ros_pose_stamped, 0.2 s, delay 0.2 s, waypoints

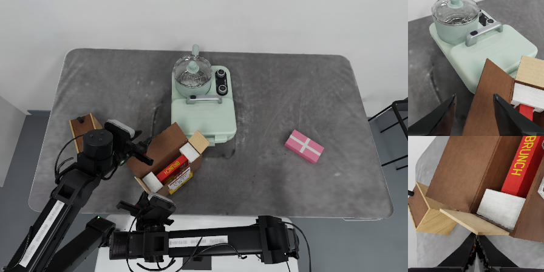R 120 164 193, 77 27 -58, -23 -73 -64, 0. L 278 167 271, 70 -44 -57, -50 -86 5, 34. Camera 4 11 941, 39 -3 -92, 2 -100 4
right_pose: {position: {x: 0.1199, y: 0.1643, z: 0.1928}, orientation: {x: -0.852, y: 0.251, z: -0.374, w: 0.267}}
right_gripper: {position: 0.0000}
left_pose: {position: {x: 0.2775, y: 0.1674, z: 0.2710}, orientation: {x: 0.858, y: -0.221, z: 0.443, w: 0.141}}
left_gripper: {position: 0.0337}

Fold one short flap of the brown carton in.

right_pose: {position: {x: 0.1503, y: 0.1333, z: 0.1704}, orientation: {x: -0.854, y: 0.254, z: -0.368, w: 0.267}}
left_pose: {position: {x: 0.2772, y: 0.1669, z: 0.2710}, orientation: {x: 0.856, y: -0.220, z: 0.448, w: 0.137}}
left_gripper: {position: 0.0335}
